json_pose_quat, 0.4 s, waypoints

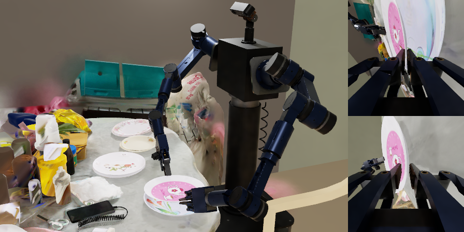R 448 267 49, 11 88 -47, -5 -47 -88, 16. L 473 508 66, 18 -85 -50, 7 52 -85, 4. Camera 935 1678 851, -32 -88 -34, -94 34 0
{"right": {"position": [0.448, 0.267, 0.049], "rotation": [0.514, -0.856, 0.051, -0.035], "gripper": 0.016}, "left": {"position": [0.473, 0.508, 0.066], "rotation": [0.096, -0.017, 0.866, -0.491], "gripper": 0.004}}

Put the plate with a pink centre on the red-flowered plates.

{"right": {"position": [0.449, 0.271, 0.048], "gripper": 0.017}, "left": {"position": [0.473, 0.508, 0.067], "rotation": [0.095, -0.017, 0.865, -0.492], "gripper": 0.000}}
